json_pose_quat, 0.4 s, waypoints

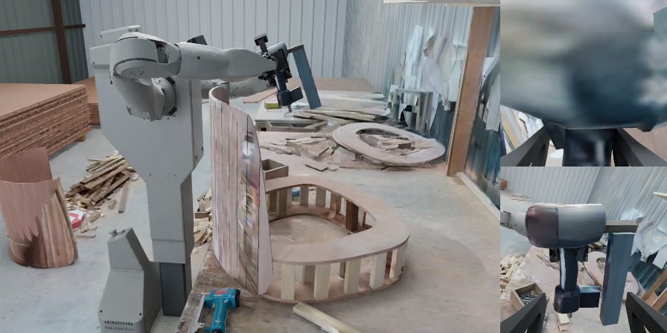R 457 -90 689, 8 100 -1, 92 -7 37, 64. L 463 93 629, 2 -96 28, -94 -12 -33, 51. Camera 560 -1745 881, -11 93 -34, 99 12 0
{"right": {"position": [0.457, -0.090, 0.689], "rotation": [0.370, -0.421, -0.574, -0.597], "gripper": 0.064}, "left": {"position": [0.463, 0.093, 0.629], "rotation": [0.448, 0.349, -0.490, 0.661], "gripper": 0.051}}

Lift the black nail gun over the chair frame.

{"right": {"position": [0.457, -0.090, 0.690], "rotation": [0.369, -0.421, -0.573, -0.598], "gripper": 0.065}, "left": {"position": [0.455, 0.020, 0.743], "rotation": [0.439, 0.301, -0.494, 0.687], "gripper": 0.010}}
